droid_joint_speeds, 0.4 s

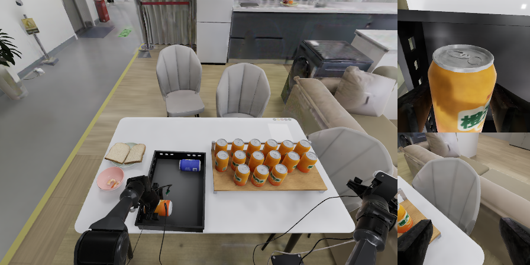R joints -45 62 -50 0 18 0, 247 -543 291, 61 -67 -44, -73 -69 4, 83. L joints 1 87 -49 -14 55 -81, 255 247 83, 3 -17 -98, 100 -3 4, 66. Camera -82 75 895, 70 0 -71, 1 -100 1

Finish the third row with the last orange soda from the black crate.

[0.00, 0.00, 0.00, 0.00, 0.00, 0.00, 0.01, 0.00, -0.22, 0.02, 0.01, 0.00, -0.01, 0.71]
